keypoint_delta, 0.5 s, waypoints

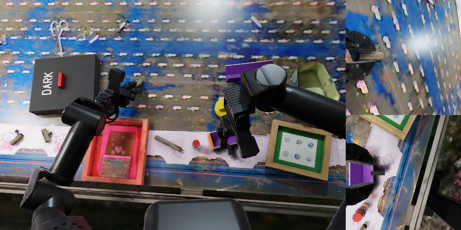R 136 886 159, 5 97 -25, -98 0 -22, 38. L -238 992 435, 32 72 62, 89 0 -46, 21. Camera 1015, -8 95 29, 100 8 0

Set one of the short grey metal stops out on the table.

R500500500504500501495500499 L501502500522499488478499511
